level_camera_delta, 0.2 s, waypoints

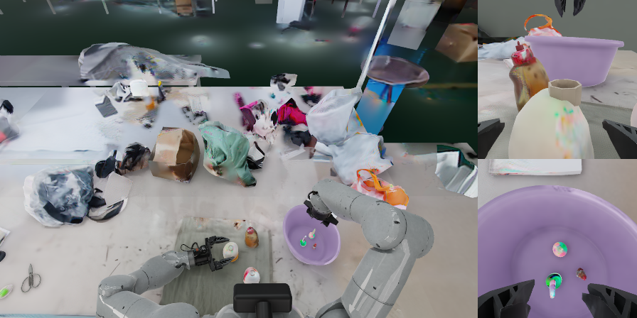R 337 975 520, 15 98 15, 72 -1 -70, 44. L -48 1109 449, 96 8 27, 27 0 -96, 78. Camera 1174, 0 74 67, 100 0 0

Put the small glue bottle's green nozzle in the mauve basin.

R500500500500500500501 L497494499501500500501
